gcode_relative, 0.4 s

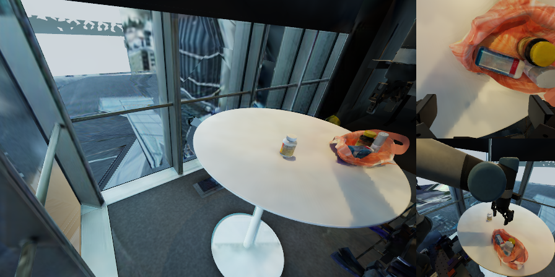R 448 -242 231, 1 0 -100, -24 -97 0, 85. Camera 295 580 430, 72 -47 -51, -53 -85 4

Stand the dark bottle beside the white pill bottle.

G91 G1 X0.7 Y-49.3 Z-28.2 A-0.1 B-0.2 C5.0 S84.9
